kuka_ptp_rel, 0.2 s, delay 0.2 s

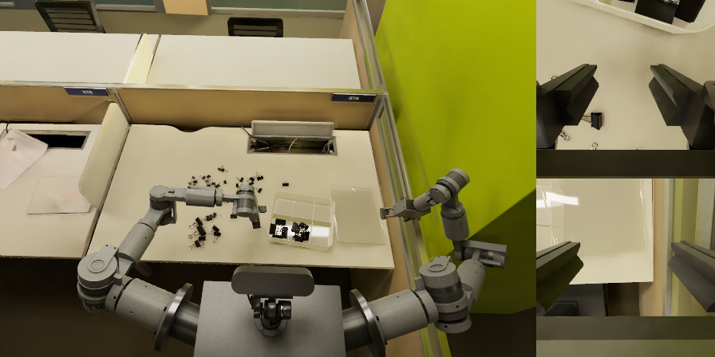R joints 128 -43 -79 -114 65 134 43, 402 -478 272, 24 3 -97, -4 -100 -4, 74. L joints 19 84 -9 -79 -61 79 -9, 460 71 101, 15 -8 -99, -98 -16 -14, 48. Camera -178 8 1437, 54 1 -84, 4 -100 1

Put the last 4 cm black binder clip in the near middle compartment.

L: PTP_REL {A1 2.94, A2 -5.77, A3 -3.62, A4 -2.68, A5 -0.69, A6 1.92, A7 -2.82}
L: GRIP(47.2)
